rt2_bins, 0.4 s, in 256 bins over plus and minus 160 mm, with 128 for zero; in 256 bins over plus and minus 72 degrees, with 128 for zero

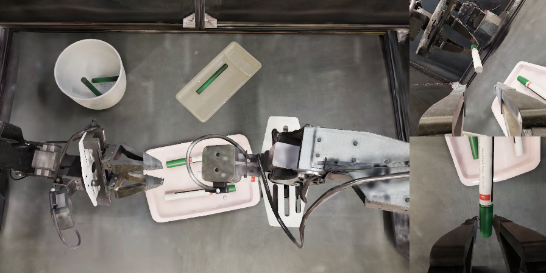R 71 -124 135, -1 -1 -100, 100 -5 -1, 14. L 78 69 128, -14 -99 1, -57 7 -82, 32. Camera -3 -5 703, 25 -1 -97, 1 -100 1

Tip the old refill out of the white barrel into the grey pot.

0 123 141 127 128 128 123 255 128 128 128 128 128 128 129
